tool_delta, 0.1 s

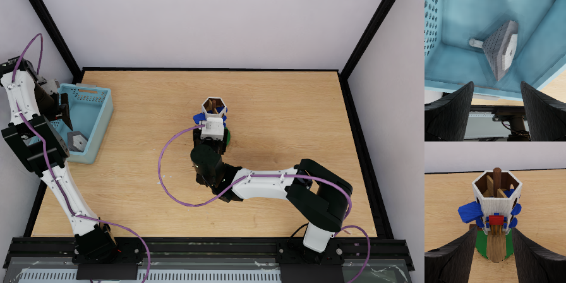R 4 765 484, 7 5 100, 100 2 -7, 44. L -497 831 525, 8 100 6, 96 -9 26, 60. Camera 963, 1 87 50, 100 -1 0

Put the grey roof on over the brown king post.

R500500500500500500501 L490499496499495498501
